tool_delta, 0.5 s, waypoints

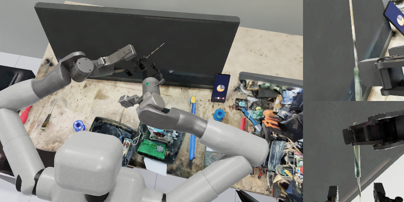R -12 817 612, -5 36 93, -72 -66 21, 39. L -48 865 644, 74 48 47, 37 29 -88, 6. Camera 1237, 0 88 48, 100 0 0

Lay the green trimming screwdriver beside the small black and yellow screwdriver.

R492503488499499501501 L500500500500500500494
